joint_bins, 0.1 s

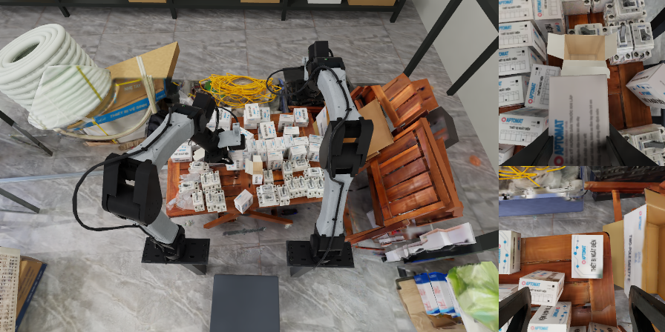R joints 3 124 120 -61 0 0, 519 -197 164, 43 3 -90, 7 -100 0, 77. L joints -16 90 70 -60 30 68, 274 64 141, 0 -53 -85, -100 -5 4, 31. Camera -154 -7 869, 48 1 -88, 2 -100 0

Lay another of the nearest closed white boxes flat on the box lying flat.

131 124 130 120 128 130 202 119 128 134 133 118 128 66
